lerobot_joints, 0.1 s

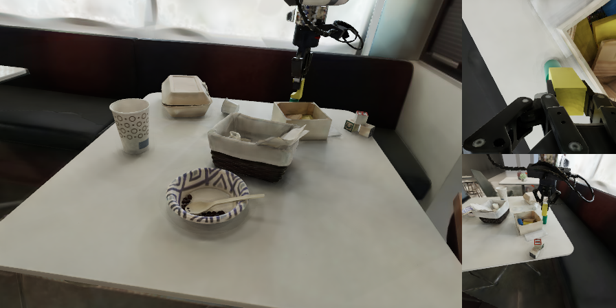R joints -19 42 -21 -87 16 125 -50, 570 -418 110, -1 0 -100, -8 100 0, 30. Camera 297 407 358, 44 -73 -52, -83 -55 5
{"j1.pos": -19.1, "j2.pos": 42.0, "j3.pos": -21.5, "j4.pos": -86.7, "j5.pos": 16.4, "j6.pos": 125.5, "j7.pos": -50.4, "grip.pos": 34}

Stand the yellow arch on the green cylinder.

{"j1.pos": -19.7, "j2.pos": 42.9, "j3.pos": -21.1, "j4.pos": -85.6, "j5.pos": 17.3, "j6.pos": 125.7, "j7.pos": -50.9, "grip.pos": 0}
